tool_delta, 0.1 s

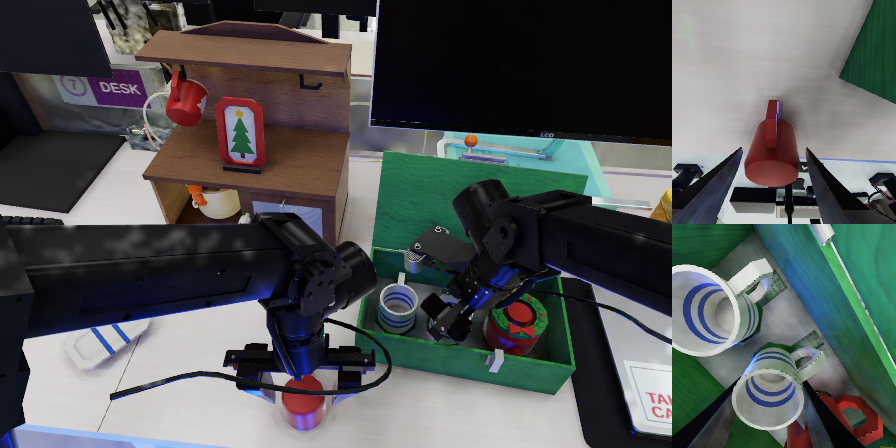R 165 562 356, -17 97 18, 73 0 68, 54. L -41 566 241, 0 99 -14, 100 -1 -4, 73. Camera 607, 0 72 69, 100 0 0

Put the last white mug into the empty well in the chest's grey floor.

R501501500499500500492 L500500500500500500498
